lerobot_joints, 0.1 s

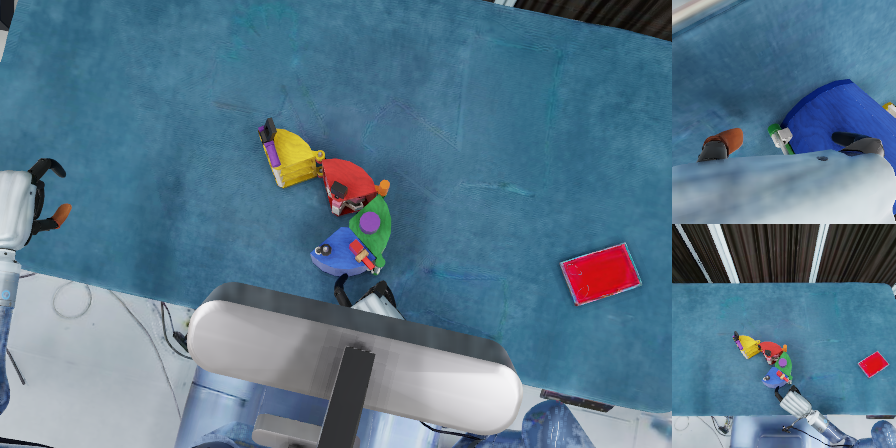R joints 39 -114 -17 -63 -93 87 -58, 305 -40 50, 59 19 -79, 26 87 41, 82, tips 0 84 130, -8 154 136, -13 79 74, -29 85 66, -47 88 59. L joints -6 -58 -3 -105 73 86 6, 332 440 224, 46 -38 -80, 89 24 40, 39, tips -1 98 118, 14 134 135, 23 76 92, 36 81 76, 55 87 71. Camera 216 -5 1103, 18 4 -98, 23 -97 0
{"right_j1.pos": 38.9, "right_j2.pos": -114.1, "right_j3.pos": -17.1, "right_j4.pos": -63.3, "right_j5.pos": -93.2, "right_j6.pos": 87.1, "right_j7.pos": -58.1, "right_grip.pos": 81, "right_thumb_x.pos": -0.1, "right_thumb_y.pos": 84.1, "right_thumb_z.pos": 130.3, "right_index_x.pos": -8.0, "right_index_y.pos": 153.8, "right_index_z.pos": 136.3, "right_middle_x.pos": -12.9, "right_middle_y.pos": 78.7, "right_middle_z.pos": 73.8, "right_ring_x.pos": -28.9, "right_ring_y.pos": 84.6, "right_ring_z.pos": 65.7, "right_little_x.pos": -46.6, "right_little_y.pos": 87.7, "right_little_z.pos": 59.0, "left_j1.pos": -5.6, "left_j2.pos": -58.2, "left_j3.pos": -3.5, "left_j4.pos": -105.4, "left_j5.pos": 72.9, "left_j6.pos": 86.0, "left_j7.pos": 6.1, "left_grip.pos": 37, "left_thumb_x.pos": -1.1, "left_thumb_y.pos": 98.2, "left_thumb_z.pos": 117.9, "left_index_x.pos": 14.4, "left_index_y.pos": 134.4, "left_index_z.pos": 135.4, "left_middle_x.pos": 22.9, "left_middle_y.pos": 76.0, "left_middle_z.pos": 91.6, "left_ring_x.pos": 36.4, "left_ring_y.pos": 81.4, "left_ring_z.pos": 75.6, "left_little_x.pos": 54.8, "left_little_y.pos": 87.2, "left_little_z.pos": 71.4}

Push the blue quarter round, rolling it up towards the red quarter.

{"right_j1.pos": 41.4, "right_j2.pos": -113.8, "right_j3.pos": -15.6, "right_j4.pos": -66.5, "right_j5.pos": -91.6, "right_j6.pos": 84.2, "right_j7.pos": -65.0, "right_grip.pos": 87, "right_thumb_x.pos": 0.0, "right_thumb_y.pos": 84.3, "right_thumb_z.pos": 130.1, "right_index_x.pos": -8.1, "right_index_y.pos": 153.3, "right_index_z.pos": 136.4, "right_middle_x.pos": -12.9, "right_middle_y.pos": 78.7, "right_middle_z.pos": 73.8, "right_ring_x.pos": -28.9, "right_ring_y.pos": 84.6, "right_ring_z.pos": 65.7, "right_little_x.pos": -46.6, "right_little_y.pos": 87.7, "right_little_z.pos": 58.8, "left_j1.pos": -5.6, "left_j2.pos": -58.2, "left_j3.pos": -3.5, "left_j4.pos": -105.4, "left_j5.pos": 72.9, "left_j6.pos": 86.0, "left_j7.pos": 6.1, "left_grip.pos": 43, "left_thumb_x.pos": -1.2, "left_thumb_y.pos": 98.6, "left_thumb_z.pos": 117.3, "left_index_x.pos": 14.4, "left_index_y.pos": 133.7, "left_index_z.pos": 135.3, "left_middle_x.pos": 22.8, "left_middle_y.pos": 76.0, "left_middle_z.pos": 91.5, "left_ring_x.pos": 36.4, "left_ring_y.pos": 81.4, "left_ring_z.pos": 75.5, "left_little_x.pos": 54.8, "left_little_y.pos": 87.2, "left_little_z.pos": 71.4}
